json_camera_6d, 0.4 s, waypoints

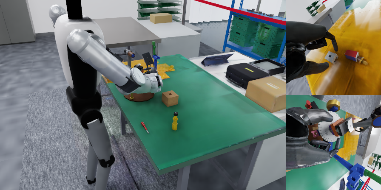R -1 -148 1433, -75 -3 66, 61 -40 68, 54, tips 81 125 75, 42 146 148, 26 99 68, 2 107 72, -20 113 68. L -201 -206 1800, 8 92 37, -89 24 -40, 43, tips 54 -121 97, 5 -140 151, -8 -97 68, -29 -99 69, -49 -97 67. Camera 768, 0 -86 -51
{"right": {"position": [-0.001, -0.148, 1.433], "rotation": [-0.246, -0.916, -0.317, 0.612, -0.400, 0.683], "gripper": 0.054, "thumb": [0.081, 0.125, 0.075], "index": [0.042, 0.146, 0.148], "middle": [0.026, 0.099, 0.068], "ring": [0.002, 0.107, 0.072], "little": [-0.020, 0.113, 0.068]}, "left": {"position": [-0.201, -0.206, 1.800], "rotation": [0.456, 0.300, -0.838, -0.886, 0.237, -0.398], "gripper": 0.043, "thumb": [0.054, -0.121, 0.097], "index": [0.005, -0.140, 0.151], "middle": [-0.008, -0.097, 0.068], "ring": [-0.029, -0.099, 0.069], "little": [-0.049, -0.097, 0.067]}}

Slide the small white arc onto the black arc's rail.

{"right": {"position": [-0.008, -0.150, 1.439], "rotation": [-0.248, -0.915, -0.319, 0.606, -0.403, 0.686], "gripper": 0.052, "thumb": [0.081, 0.125, 0.075], "index": [0.042, 0.146, 0.147], "middle": [0.026, 0.099, 0.068], "ring": [0.002, 0.107, 0.071], "little": [-0.020, 0.113, 0.068]}, "left": {"position": [-0.200, -0.198, 1.804], "rotation": [0.463, 0.293, -0.837, -0.883, 0.238, -0.405], "gripper": 0.041, "thumb": [0.054, -0.121, 0.097], "index": [0.005, -0.140, 0.151], "middle": [-0.008, -0.097, 0.068], "ring": [-0.029, -0.099, 0.069], "little": [-0.049, -0.097, 0.067]}}
